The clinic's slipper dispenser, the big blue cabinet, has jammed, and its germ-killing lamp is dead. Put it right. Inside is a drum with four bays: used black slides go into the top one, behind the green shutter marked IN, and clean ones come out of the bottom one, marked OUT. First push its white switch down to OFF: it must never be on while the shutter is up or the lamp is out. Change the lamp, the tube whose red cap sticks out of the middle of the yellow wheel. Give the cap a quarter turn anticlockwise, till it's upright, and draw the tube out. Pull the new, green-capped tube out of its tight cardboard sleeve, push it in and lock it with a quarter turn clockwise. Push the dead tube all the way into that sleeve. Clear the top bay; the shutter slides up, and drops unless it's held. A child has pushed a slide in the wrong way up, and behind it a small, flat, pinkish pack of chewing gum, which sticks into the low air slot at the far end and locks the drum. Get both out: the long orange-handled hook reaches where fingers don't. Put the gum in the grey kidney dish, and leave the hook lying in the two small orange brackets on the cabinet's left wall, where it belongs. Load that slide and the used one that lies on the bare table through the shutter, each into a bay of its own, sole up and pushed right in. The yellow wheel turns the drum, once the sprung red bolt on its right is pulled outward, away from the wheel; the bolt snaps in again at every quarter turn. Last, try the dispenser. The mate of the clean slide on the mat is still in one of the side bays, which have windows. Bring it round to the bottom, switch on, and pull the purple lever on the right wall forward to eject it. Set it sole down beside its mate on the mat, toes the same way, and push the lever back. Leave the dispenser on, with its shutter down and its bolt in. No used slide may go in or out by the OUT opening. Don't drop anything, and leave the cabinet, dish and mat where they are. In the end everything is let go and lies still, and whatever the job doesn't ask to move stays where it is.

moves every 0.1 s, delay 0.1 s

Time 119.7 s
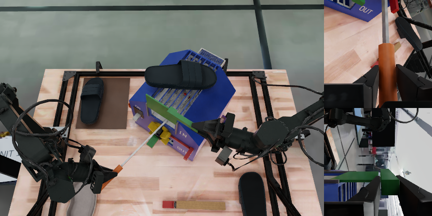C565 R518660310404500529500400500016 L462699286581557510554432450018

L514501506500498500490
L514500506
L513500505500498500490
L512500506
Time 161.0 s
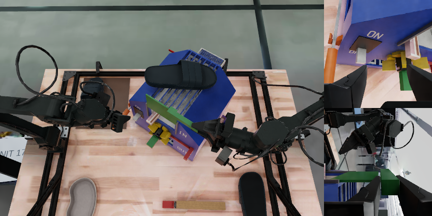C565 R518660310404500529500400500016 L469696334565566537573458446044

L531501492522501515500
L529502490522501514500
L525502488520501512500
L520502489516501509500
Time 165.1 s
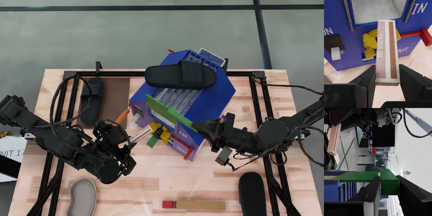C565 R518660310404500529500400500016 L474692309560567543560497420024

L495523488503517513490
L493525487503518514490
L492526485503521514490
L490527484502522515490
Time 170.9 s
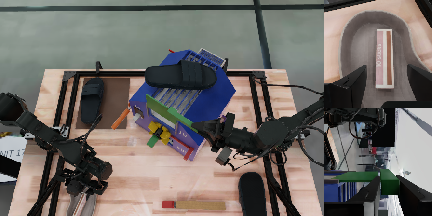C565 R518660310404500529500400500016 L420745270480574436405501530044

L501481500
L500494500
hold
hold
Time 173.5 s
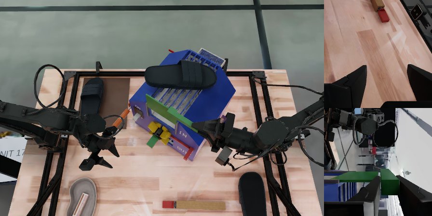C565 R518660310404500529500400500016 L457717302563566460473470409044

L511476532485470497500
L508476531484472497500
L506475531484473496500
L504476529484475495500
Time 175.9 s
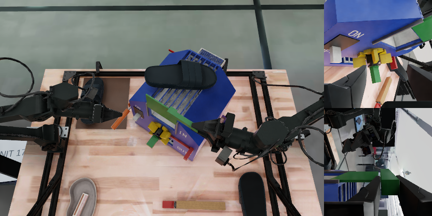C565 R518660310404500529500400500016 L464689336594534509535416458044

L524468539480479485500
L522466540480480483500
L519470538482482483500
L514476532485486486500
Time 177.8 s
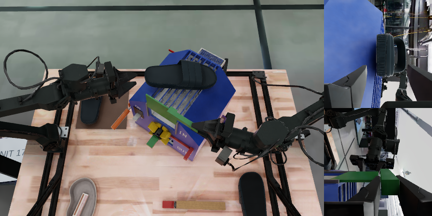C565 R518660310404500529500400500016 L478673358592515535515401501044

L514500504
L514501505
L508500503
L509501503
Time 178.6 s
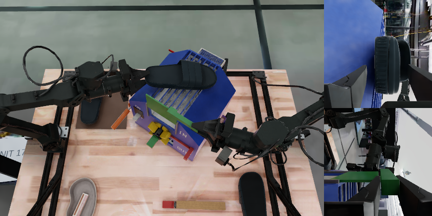C565 R518660310404500529500400500016 L488674361592515536515401501044

L509501503
L503500501500499499462
L500499501500499499462
L500500501500499500475
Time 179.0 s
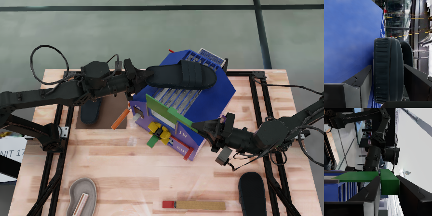C565 R518660310404500529500400500016 L490675362592514537515401501019

L500499500500500500489
L500499501500500500489
L500500501500500500489
L495480502
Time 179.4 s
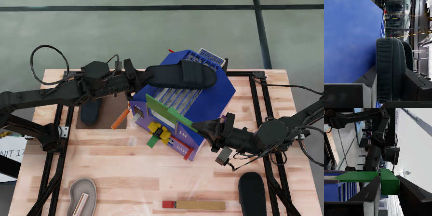C565 R518660310404500529500400500016 L490674362592514537515401501018

L490463504
L483454507
L478455509
L477457509
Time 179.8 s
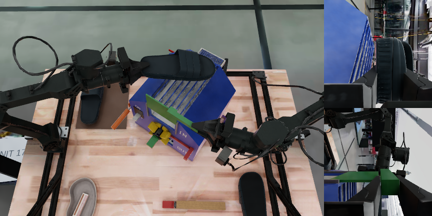C565 R518660310404500529500400500016 L485659365592515537515401502018

L477457509
L477456509
L477457509
L486474505
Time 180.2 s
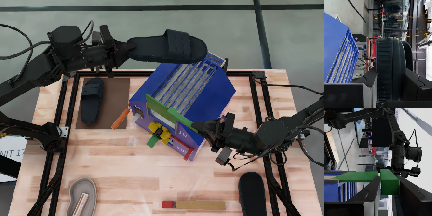C565 R518660310404500529500400500016 L476642369592514537515401502018

L495491502
hold
hold
hold
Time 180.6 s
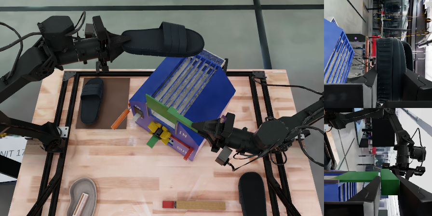C565 R518660310404500529500400500016 L475640369592514537515401502018

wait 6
L501500498
L502501493
L504502486501501500490
L505502479502502500490
L505503472502503499490
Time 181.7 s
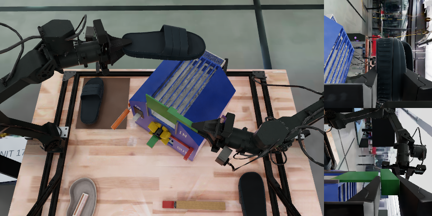C565 R518660310404500529500400500016 L476640364592514535515401500018

L505504466502503499490
L504506462501503499490
L501506457501503499490
L497506454502503498490
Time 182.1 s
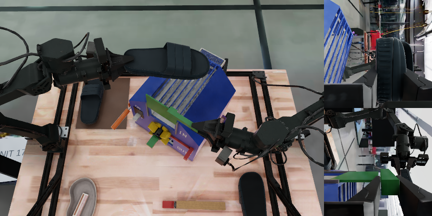C565 R518660310404500529500400500016 L478642348594512531514401496018

L494507453502504498490
L490508453501504497490
L485509454500504497490
L482511454500505497490
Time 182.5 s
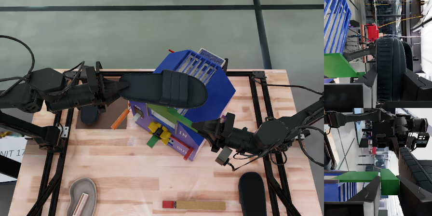C565 R518660310404500529500400500016 L474645329596507526509401493018

L478510458500505497490
L476512461499504498490
L474513465498504498490
L472514469498504498490
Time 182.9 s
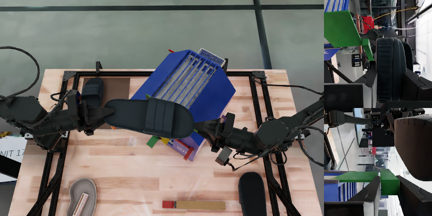C565 R518660310404500529500400500016 L464649312598503520505400493018

L471513474498504498490
L472514479498504498490
L473514483497504499490
L475514486497503499490
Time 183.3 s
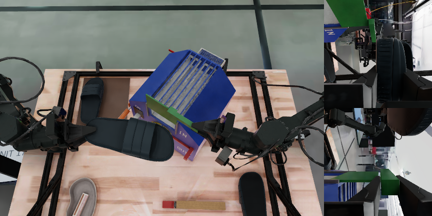C565 R518660310404500529500400500016 L452654303599500514501400495018

L477513490498503500490
L480512493498503500490
L484510494498503500490
L487509496
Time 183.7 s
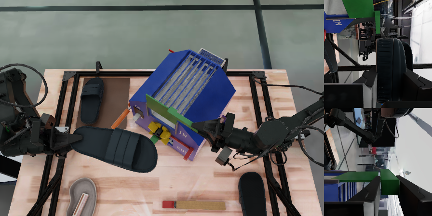C565 R518660310404500529500400500016 L444658299600500509500400498018

L491507498
L495504499499501500490
L498502500
hold
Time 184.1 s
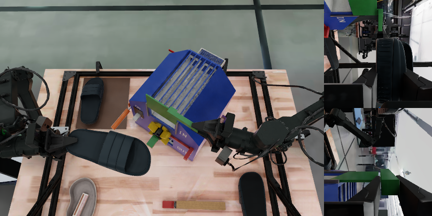C565 R518660310404500529500400500016 L441660299600500509500400499018

hold
hold
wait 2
L500500500523499502490
L500500500545499504490
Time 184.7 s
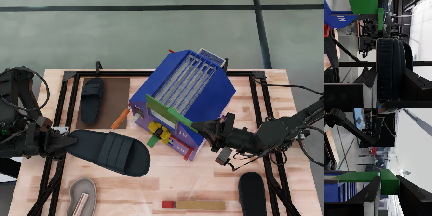C565 R518660310404500529500400500016 L441660299600500508500400493018

L500500500557500506490
L500500500556500506490
L500499500555500506490
L500499499556500505490
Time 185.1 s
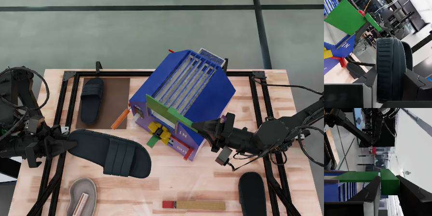C565 R518660310404500529500400500016 L441660300600500509506437423018

L500499500556500505490
L500500500556499505490
L500500500555499506490
L500500500555499506490
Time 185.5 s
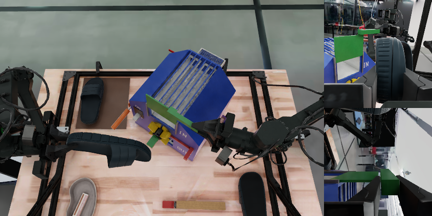C565 R518660310404500529500400500016 L441659300600499508508510401018

L500499500556500506490
L500500499556500505490
L500500499556500505490
L500500500555500506490
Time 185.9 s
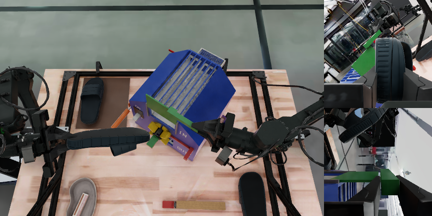C565 R518660310404500529500400500016 L441659300600499508506577437018

L500500500556500506490
L500500500555500505490
L500500499534500503490
L500500499511500501490
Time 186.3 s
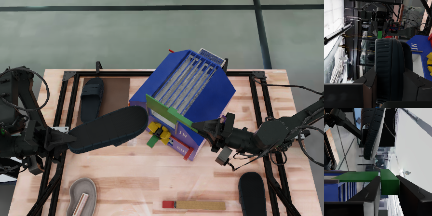C565 R518660310404500529500400500016 L441659300600500508500600503018

hold
hold
hold
hold
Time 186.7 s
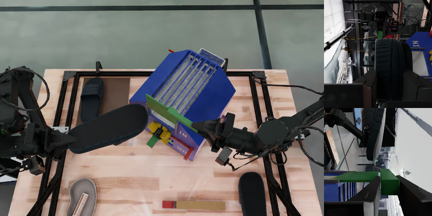C565 R518660310404500529500400500016 L441659300600500508500600499018

L502502498
L505510495501498500490
L509519492500496500490
L512527490500495499490
L513533493500494499490
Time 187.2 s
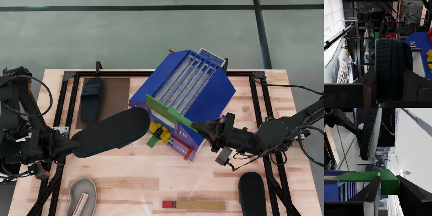C565 R518660310404500529500400500016 L444666297599499512501600500018

L513536497499494499490
L512536500500494499490
L509532503499495499490
L506526505500496499490
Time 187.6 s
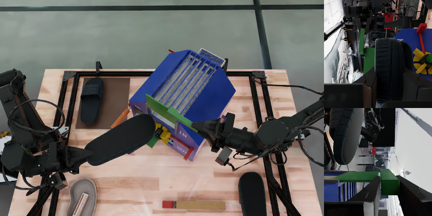C565 R518660310404500529500400500016 L449681296598498520502600501018

L504516504
L502507502
hold
hold
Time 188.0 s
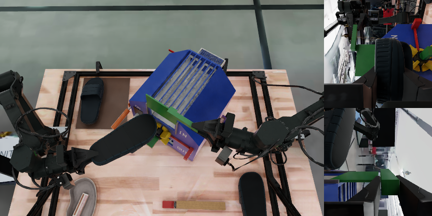C565 R518660310404500529500400500016 L450685297597498522502600501018

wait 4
L506500501500498500490
L511500502500496500490
L514500502500496500490
L514500502500496500490
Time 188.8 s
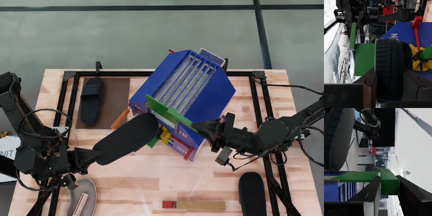C565 R518660310404500529500400500016 L453685298597498526502600501018

L515500501501497500490
L515500502501496499490
L515500502500496499490
L512500501500497500490
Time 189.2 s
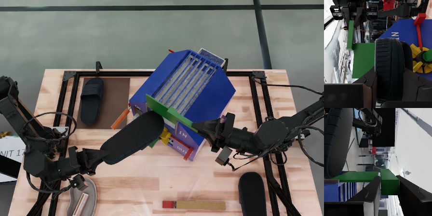C565 R518660310404500529500400500016 L459685299595497531502600502018

L511500502500497500490
L513501503501496499490
L514501504501496499490
L514501504501496499490
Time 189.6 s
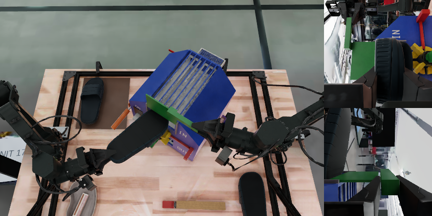C565 R518660310404500529500400500016 L464686300593496536503600503018

L514500504501495499490
L514501504501495499490
L514501503501495499490
L511501503500496499490
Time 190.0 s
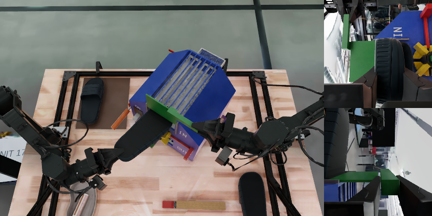C565 R518660310404500529500400500016 L470687301591495542503600505018

L510500505500497499490
L511500506501497499490
L513501508502496499490
L513501507502496499490
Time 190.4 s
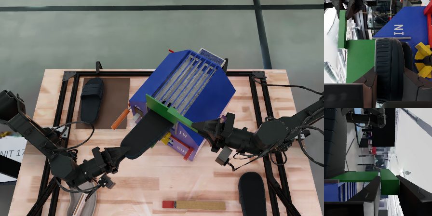C565 R518660310404500529500400500016 L475688303588493546505600506018

L512501507501496499490
L512502508501496499490
L513501508501496499490
L510500505501497499490
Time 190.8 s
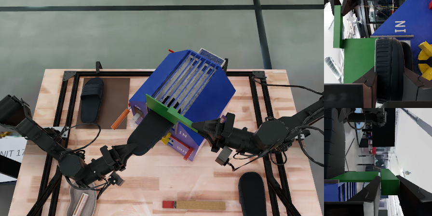C565 R518660310404500529500400500016 L480688306585491551505600508018

L508500507
L509500509501499499490
L510500512
L510500512501499499490
